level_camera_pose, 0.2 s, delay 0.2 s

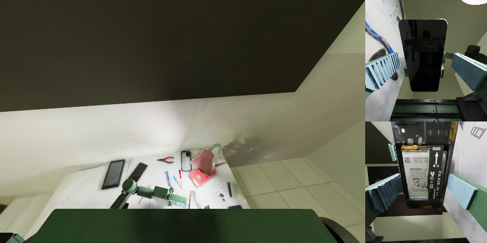R 38 654 73, -98 2 20, 2 100 -1, 73. L 6 650 121, 98 0 -21, 0 -100 0, 86. Base. Camera 777, 0 66 75, 100 0 0
R510663268402502520502600499073 L502663280598500479500400500086 B500500500

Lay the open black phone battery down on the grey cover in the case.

R510663268402502520502600499060 L505663280598500479500400501086
